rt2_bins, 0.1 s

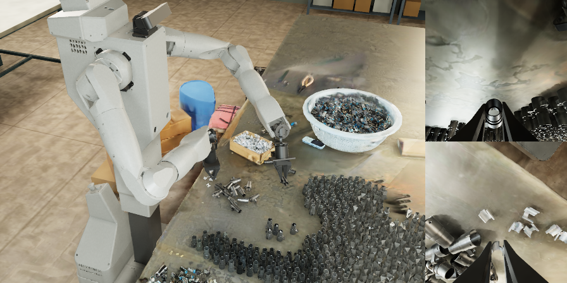R 353 36 42, 12 1 -99, -51 86 -5, 14. L 649 129 48, 23 -36 -90, 86 51 1, 19. Camera 899 -1446 1310, -29 77 -56, 94 35 0

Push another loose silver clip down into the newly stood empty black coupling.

0 129 128 124 128 128 128 227 128 128 128 128 128 128 211
